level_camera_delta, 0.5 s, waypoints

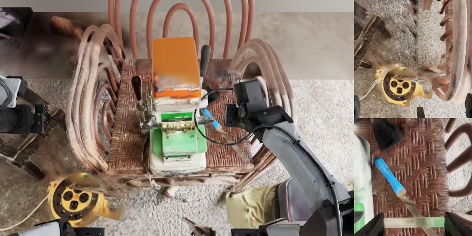R 192 694 392, 0 83 56, 100 2 -3, 55. L -392 559 304, -1 87 49, 100 1 1, 98. Camera 1268, 0 88 48, 100 0 0

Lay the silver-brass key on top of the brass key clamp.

R468474444537498503493
